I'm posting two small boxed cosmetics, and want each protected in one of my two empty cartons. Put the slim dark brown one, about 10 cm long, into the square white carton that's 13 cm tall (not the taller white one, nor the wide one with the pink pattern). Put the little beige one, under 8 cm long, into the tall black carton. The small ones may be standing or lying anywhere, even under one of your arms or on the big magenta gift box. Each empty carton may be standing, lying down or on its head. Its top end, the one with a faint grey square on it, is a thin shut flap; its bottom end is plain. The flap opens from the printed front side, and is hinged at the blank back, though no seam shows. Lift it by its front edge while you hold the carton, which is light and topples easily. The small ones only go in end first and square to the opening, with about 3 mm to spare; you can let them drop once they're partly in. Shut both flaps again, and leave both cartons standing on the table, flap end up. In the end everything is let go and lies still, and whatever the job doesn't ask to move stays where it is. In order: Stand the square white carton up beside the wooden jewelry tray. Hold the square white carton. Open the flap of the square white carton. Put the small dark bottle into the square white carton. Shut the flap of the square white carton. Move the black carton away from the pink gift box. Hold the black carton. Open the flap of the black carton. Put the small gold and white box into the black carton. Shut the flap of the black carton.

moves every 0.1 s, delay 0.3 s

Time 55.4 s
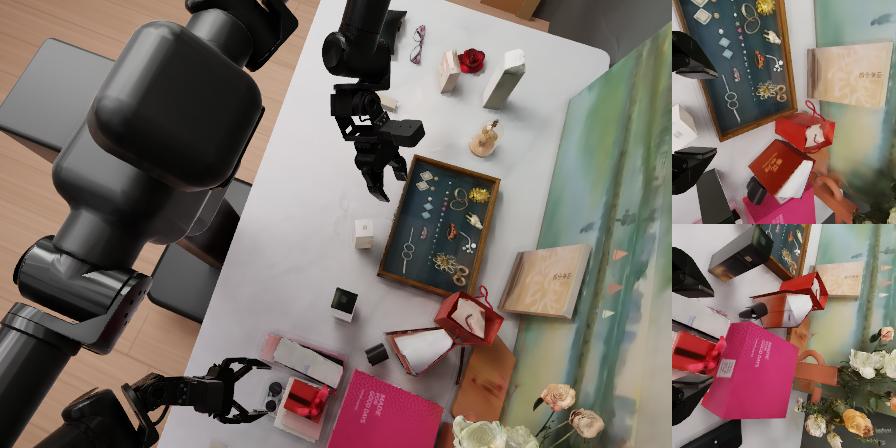C575 R469737231583556496495500400075e392638202 L534734332539576448442476422064e522633420

L494502462504499508505
L494502463503499507500
L491503464504499507500
L488505465506498508500
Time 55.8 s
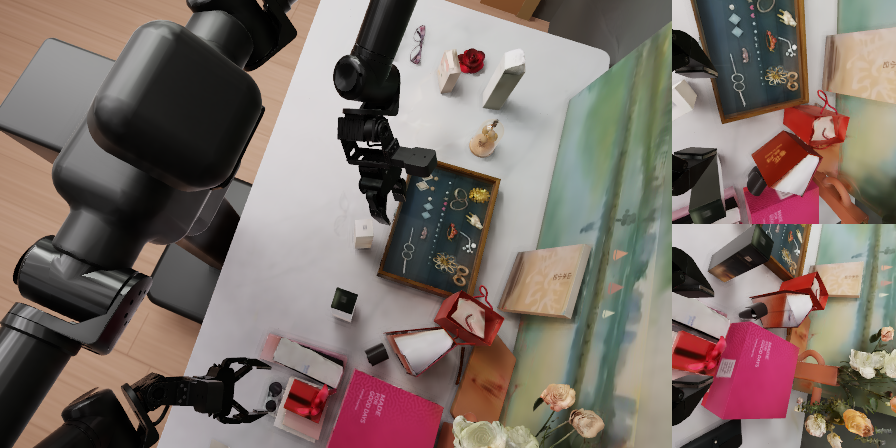C575 R469737231583556496495500400075e392638202 L533735317530583453448473419067e530633407

L486505465506498507500
L484507467507499506500e509512461
L482509469508498507500e507515461
L480510468508498507500
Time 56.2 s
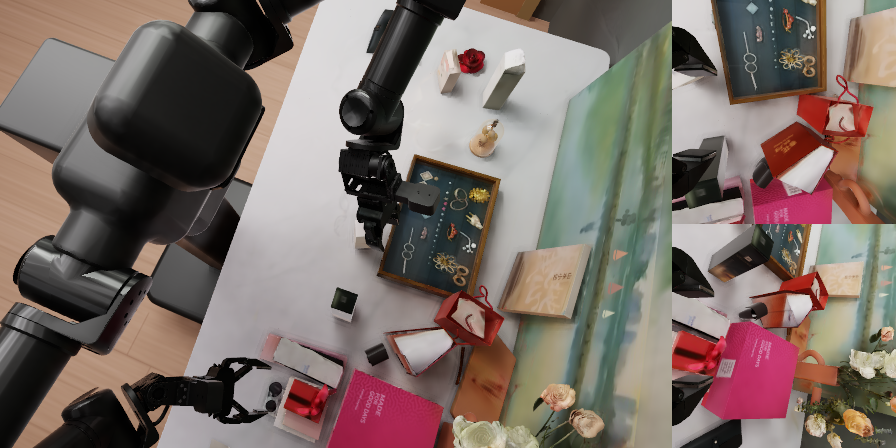C575 R469737231583556496495500400075e392638202 L528737305522590462454475415068e536635390

L487505478505499504500
L486506479505499504505
L483510477508498506505
L479510471508499506500e499530469
